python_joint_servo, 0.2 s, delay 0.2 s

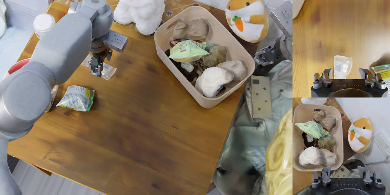R joints -109 -65 42 88 113 -27 -14, 620 -301 293, 42 4 -91, 59 -77 24, 64. L joints -17 -83 106 -31 -38 -1 64, 655 145 50, 1 -1 -100, -93 36 -1, 64. Camera 148 -17 1156, 35 2 -94, 5 -100 0
right.servo_j([-1.903, -1.134, 0.736, 1.539, 1.964, -0.479, -0.245])
right.gripper.move(0.064)
left.servo_j([-0.298, -1.445, 1.845, -0.537, -0.660, -0.024, 1.111])
left.gripper.move(0.064)

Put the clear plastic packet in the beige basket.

left.servo_j([-0.288, -1.450, 1.835, -0.519, -0.641, -0.038, 1.112])
left.gripper.move(0.065)
